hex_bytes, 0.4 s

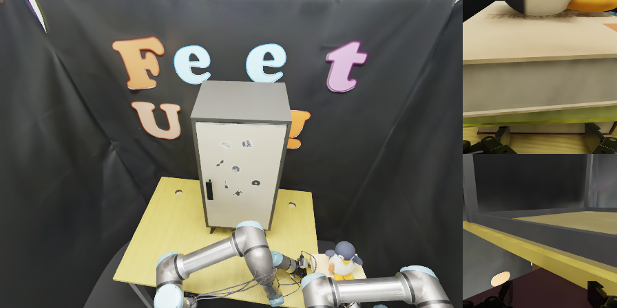R 564 1511 571, -58 -21 79, -81 0 -59, 88. L 465 1485 557, 80 59 -8, -10 0 -100, 88. Camera 1500, 0 68 73, 100 1 0

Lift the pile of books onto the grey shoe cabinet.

7D180180B8008008000017FA7F57C8800800800008
